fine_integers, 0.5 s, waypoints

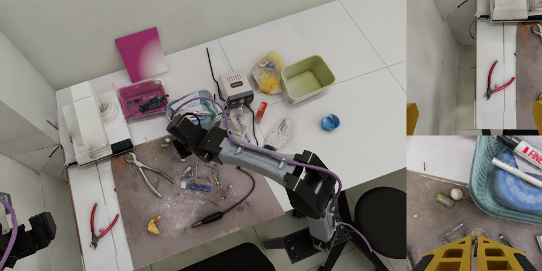R 432 -41 102, 53 16 -83, 23 -97 -4, 1. L 276 372 317, 50 1 -86, 0 -100 -2, 93. Camera 90 23 959, 36 -14 -92, -36 -93 0
43166,-4116,10163,-28892,-3115,-8682,75,27625,37189,31653,-30165,107,-8162,9300

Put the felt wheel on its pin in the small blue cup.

41831,-9980,16766,-28265,-2791,-9767,0,27615,37181,31661,-30167,109,-8166,9300
